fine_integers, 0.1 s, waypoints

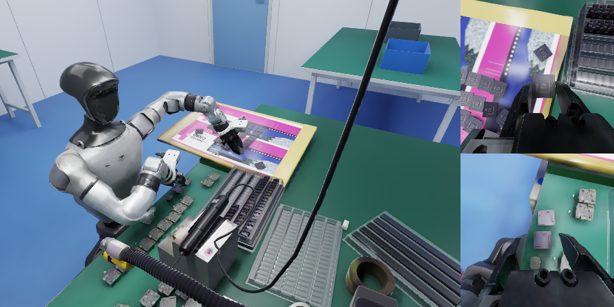R 88 170 57, -17 62 -77, 97 26 -1, 54. L 231 398 106, 53 18 -83, 21 -98 -8, 36. Camera 641 -440 729, -39 72 -57, 88 47 0
8765,17023,5747,-15440,-20029,-5465,5387,23058,39837,10587,-28709,-2682,-8608,3612

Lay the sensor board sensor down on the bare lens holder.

7283,17449,8166,-15030,-16981,-3746,5406,23078,39778,10595,-28640,-2690,-8704,2572
